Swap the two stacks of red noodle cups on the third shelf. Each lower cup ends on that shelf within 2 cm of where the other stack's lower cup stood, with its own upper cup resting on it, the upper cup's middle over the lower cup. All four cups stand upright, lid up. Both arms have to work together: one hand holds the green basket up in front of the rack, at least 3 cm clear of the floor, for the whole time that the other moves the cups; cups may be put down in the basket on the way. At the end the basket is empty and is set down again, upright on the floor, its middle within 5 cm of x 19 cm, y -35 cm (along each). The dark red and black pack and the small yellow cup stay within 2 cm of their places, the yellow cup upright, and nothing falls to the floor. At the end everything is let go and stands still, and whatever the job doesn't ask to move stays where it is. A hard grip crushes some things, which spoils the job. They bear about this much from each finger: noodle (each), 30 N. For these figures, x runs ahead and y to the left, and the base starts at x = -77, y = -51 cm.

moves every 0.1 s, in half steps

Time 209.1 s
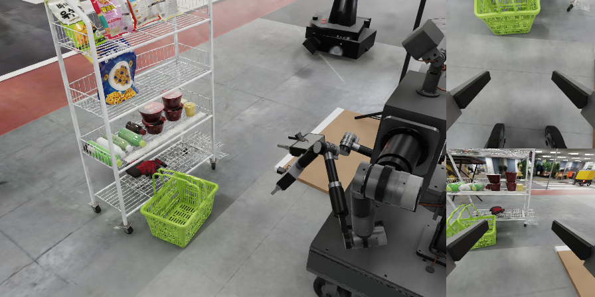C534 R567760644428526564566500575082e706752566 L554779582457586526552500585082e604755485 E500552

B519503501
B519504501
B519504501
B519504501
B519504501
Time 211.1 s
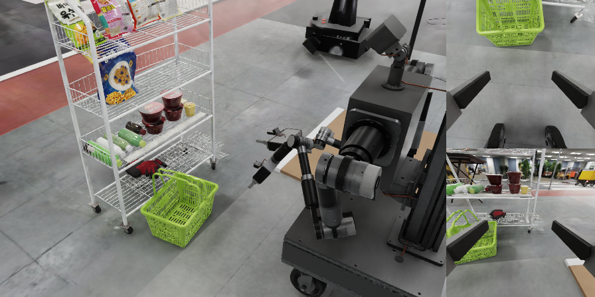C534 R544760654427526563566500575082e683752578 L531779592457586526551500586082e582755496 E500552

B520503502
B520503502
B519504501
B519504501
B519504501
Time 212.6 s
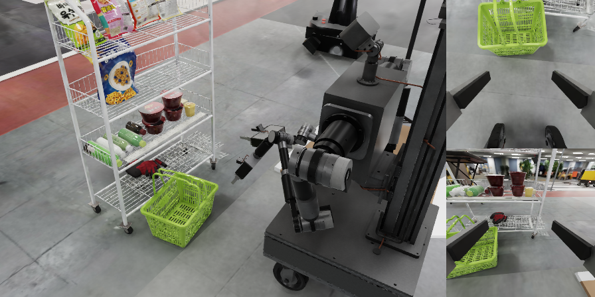C534 R525760662427526563565500576082e665752587 L513779600456586526550500586082e565755504 E500552

B519504501
B519504501
B519504502
B519503502
B520503502
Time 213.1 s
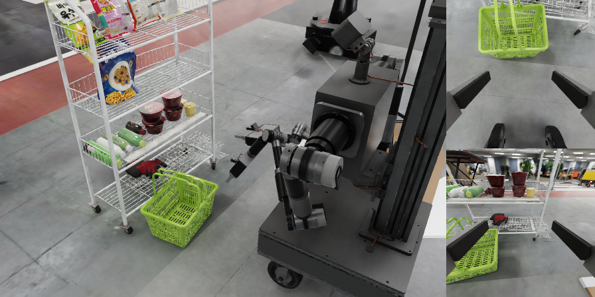C534 R519760664426526563565500576082e659752590 L507779603456586525550500586082e559755507 E500552

B520503501
B520504501
B519504501
B519504501
B519504501
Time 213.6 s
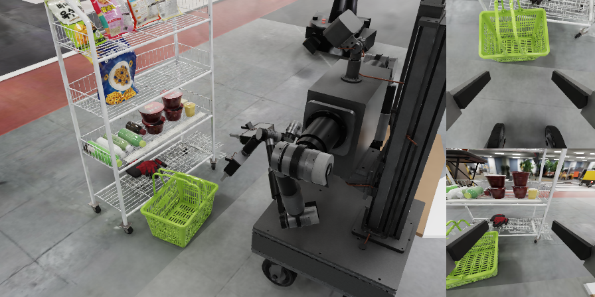C534 R513760667426526562564500576082e653752593 L501779605456586525550500587082e553755509 E500552

B519503501
B519503502
B519503502
B519503502
B520504501
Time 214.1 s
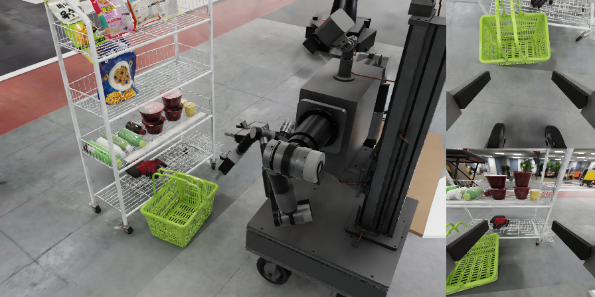C534 R507760669426526562564500577082e647752596 L495779607456586525550500587082e548755512 E500552

B520504501
B520504501
B520504502
B519503501
B519503501
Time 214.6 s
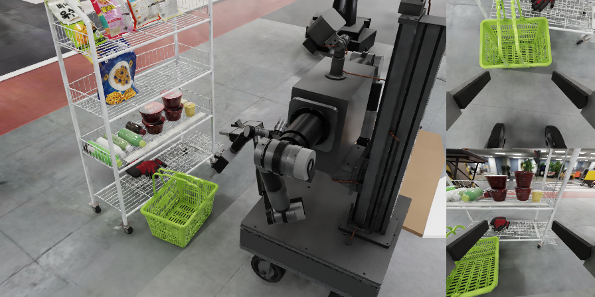C534 R501760671426526562564500577082e641752598 L489779610456586525549500587082e542755515 E500552

B519503501
B519504501
B519504502
B519504502
B519503502
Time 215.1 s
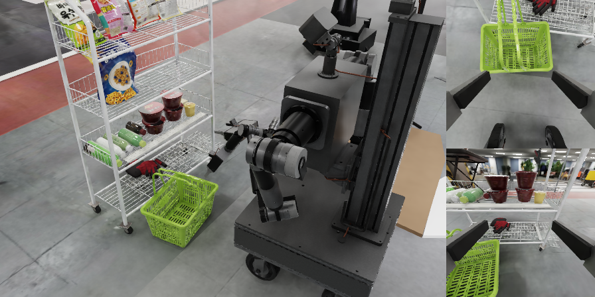C534 R495760674426526562564500577082e635752601 L483779612456586525549500587082e536755517 E500552

B519503501
B519503501
B520504501
B520504501
B520504502
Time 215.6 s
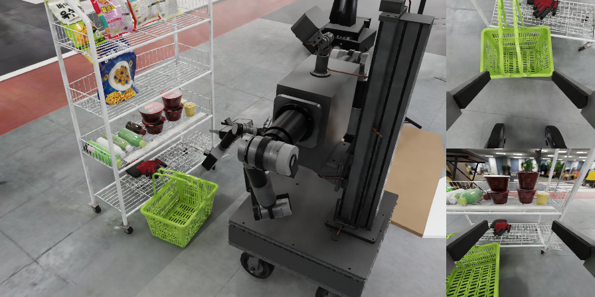C534 R488760676426526561564500577082e629752604 L477779615456586525549500587082e531755520 E500552

B519503502
B519503501
B519503501
B519504501
B519504501
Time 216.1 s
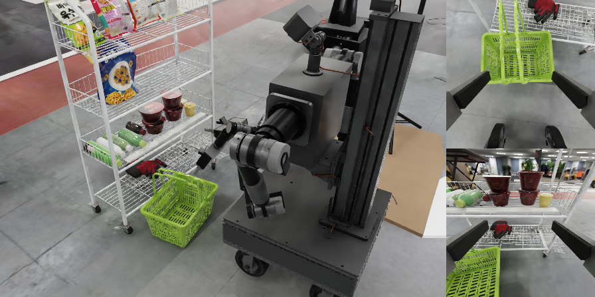C534 R482760679425526561563500577082e624752607 L471779617456586525549500587082e525755522 E500552

B519504501
B520503502
B520503502
B520503501
B519504501
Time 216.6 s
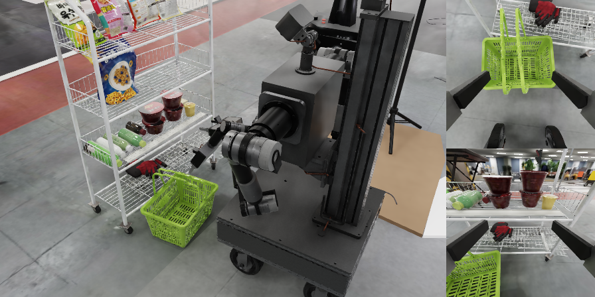C534 R476760681425526561563500578082e618752610 L465779619456586525548500587082e519755525 E500552

B519504501
B519504501
B519503501
B519503502
B519503502
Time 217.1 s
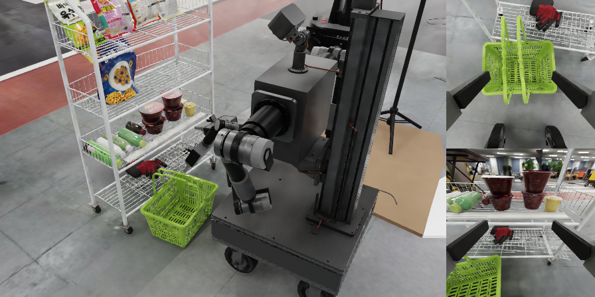C534 R470760683425526561563500578082e612752612 L459779622456586524548500588082e514755527 E500552

B519503501
B520504501
B520504501
B520504502
B520504501
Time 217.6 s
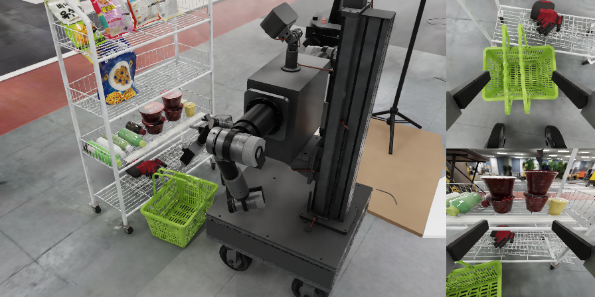C534 R464760686425526561563500578082e606752615 L454779624456586524548500588082e508755529 E500552

B519503501
B519503501
B514503501
B509502501
B505502501
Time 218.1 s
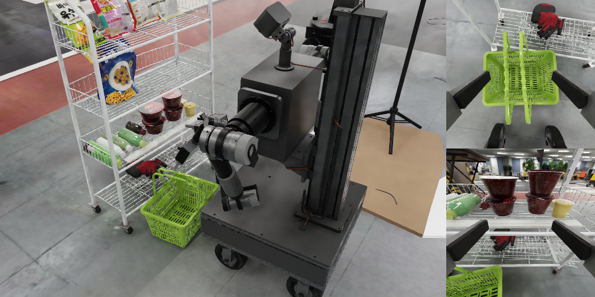C534 R459760688425526560562500578082e601752617 L448779626456586524548500588082e503755532 E500552

hold
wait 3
L501510497
L500520493501498497500
L501542486e462514467
L500558481500496500500e453518456
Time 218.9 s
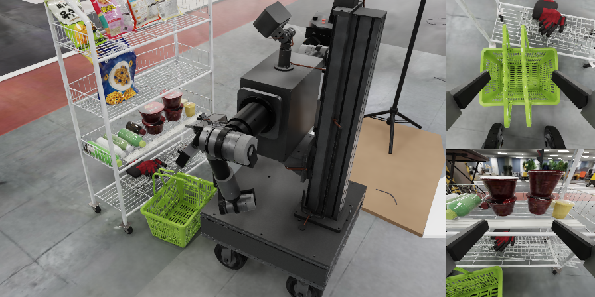C534 R459760688425526560562500578082e601752617 L448785624457587524546498589082e500756528 E500552

L489554486
L488550496
L484548500
L480544505e460502492
L483532506e455500495
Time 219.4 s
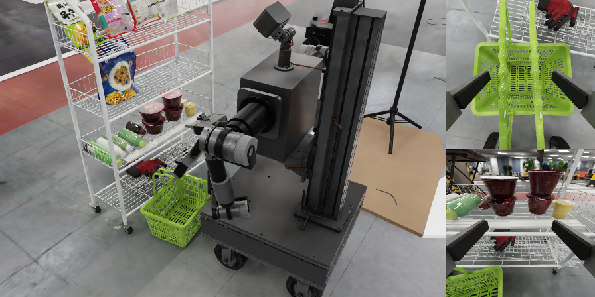C534 R458760688425526560562500578082e600752617 L445798624456587523545499589082e493758523 E500552

L484522505
L495512503500500500460
L497504499500500500460
L499502498500500500460
L500500500500500500471
